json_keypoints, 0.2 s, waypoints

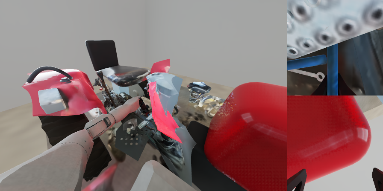R 392 -215 597, 81 0 -59, 27 89 37, 89. L 666 391 104, 21 -38 -90, -78 50 -39, 12. Base. Head 33 35. Camera 111 79 799, 69 45 -57, 54 -84 -1
{"right": {"points": [295.4, -215.2, 667.7, 377.3, -263.1, 576.2, 406.8, -166.4, 617.0]}, "left": {"points": [641.1, 436.0, 212.8, 653.6, 398.7, 98.2, 678.7, 382.8, 110.7]}, "base": [0.0, 0.0, 0.000], "head": [0.571, 0.612]}

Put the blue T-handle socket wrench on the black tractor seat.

{"right": {"points": [295.4, -215.3, 667.7, 377.1, -263.5, 576.1, 406.9, -166.1, 617.2]}, "left": {"points": [654.2, 431.7, 209.9, 677.1, 390.2, 99.2, 692.8, 381.2, 107.6]}}
